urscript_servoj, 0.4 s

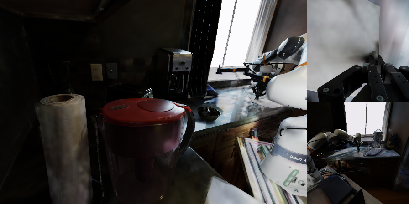R joints -110 56 20 -64 -15 120 37, 777 -85 19, 4 5 -100, 61 79 6, 9. Camera -600 336 403, 88 31 -37, 35 -94 4
servoj([-1.9119, 0.9688, 0.3543, -1.1212, -0.2630, 2.0889, 0.6394])
rq_move(230)

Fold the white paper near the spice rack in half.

servoj([-2.2524, 0.7435, 0.6125, -1.6253, -0.0080, 2.4486, 0.4046])
rq_move(255)
